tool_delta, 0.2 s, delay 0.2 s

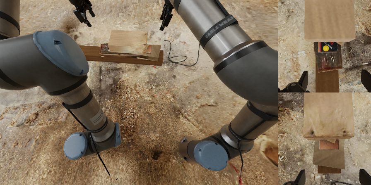R 119 437 599, -26 97 2, 10 1 99, 88. L -296 436 640, 26 97 -3, -10 0 -100, 87. Camera 769, -2 93 37, 100 2 0

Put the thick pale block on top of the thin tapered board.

done
